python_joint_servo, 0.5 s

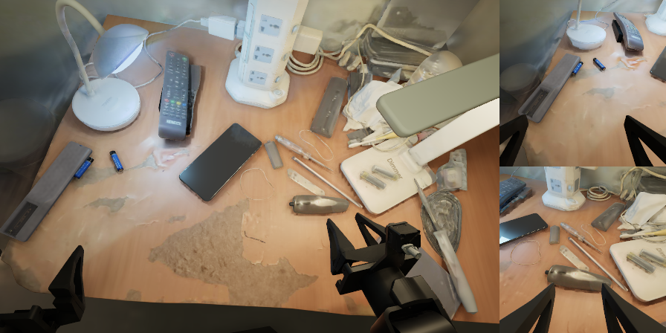R joints 1 10 -2 -104 -8 5 40, 451 -247 86, 89 4 -46, 8 -100 5, 48. L joints -1 -6 -2 104 5 -2 -39, 455 198 82, 89 -9 -44, -10 -99 -1, 99. Camera 399 -29 480, 38 -17 -91, -13 -98 13
right.servo_j([0.025, 0.166, -0.038, -1.821, -0.136, 0.082, 0.700])
right.gripper.move(0.048)
left.servo_j([-0.016, -0.099, -0.043, 1.811, 0.095, -0.038, -0.680])
left.gripper.move(0.099)

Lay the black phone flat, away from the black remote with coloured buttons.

right.servo_j([-0.142, 0.323, 0.008, -1.688, -0.287, 0.274, 0.936])
right.gripper.move(0.022)
left.servo_j([0.162, -0.092, -0.164, 1.684, 0.101, -0.145, -0.857])
